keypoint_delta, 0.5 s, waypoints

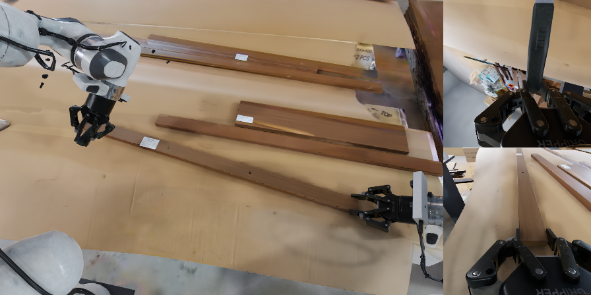R 385 789 346, -84 44 31, 35 0 94, 49. L -434 697 522, -54 69 -48, 84 48 -25, 27. Camera 812, -1 82 58, 100 1 0

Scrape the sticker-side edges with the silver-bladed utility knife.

R502500498489500471511500529 L512456553534514509578542479
